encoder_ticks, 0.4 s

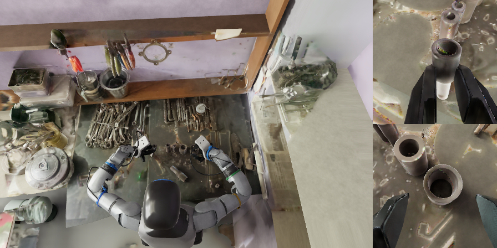R joints -53 -64 36 -6 67 52 17, 342 -135 64, 49 48 -73, 69 -72 0, 70. L joints -63 72 -55 1 -61 31 -37, 340 93 79, 36 -72 -60, -88 -47 3, 16. Camera -105 -47 1119, 49 -2 -87, -1 -100 2
1443,1314,2463,1984,2811,2640,2241,70,1326,2864,1421,2062,1350,2399,1622,16

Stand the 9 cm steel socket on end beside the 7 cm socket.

1437,1304,2454,1984,2818,2643,2247,70,1406,2837,1458,2080,1327,2254,1655,0
